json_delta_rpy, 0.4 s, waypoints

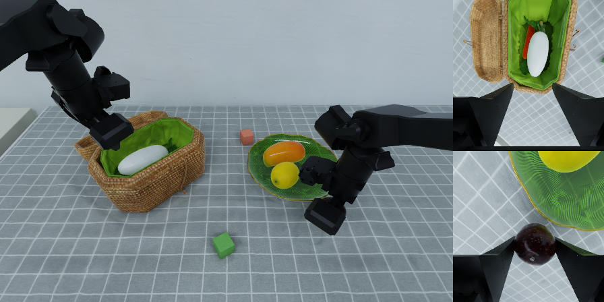R 324 -208 56, 3 2 -100, 75 -67 1, 57. L 423 267 192, 16 -1 -99, -68 -73 -10, 66. Camera 19 21 532, 73 -1 -69, -2 -100 0

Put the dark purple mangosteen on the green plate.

{"right": {"position": {"x": 67.2, "y": -2.8, "z": 39.9}, "rotation": {"roll": -0.6, "pitch": 0.0, "yaw": 4.4}, "grip": 0.59}, "left": {"position": {"x": -0.1, "y": 0.2, "z": 0.1}}}
